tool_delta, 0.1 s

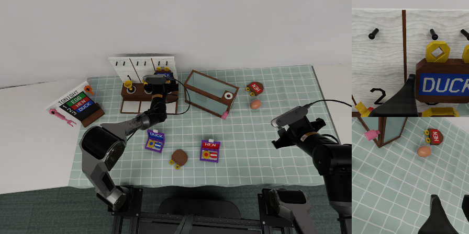R 303 601 215, 2 79 61, 87 -32 38, 34. L -118 678 496, 7 23 97, 100 0 -7, 69. Camera 850, -9 91 40, 100 9 0

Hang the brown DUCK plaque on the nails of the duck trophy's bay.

R500500500500500500501 L507499500500502500459
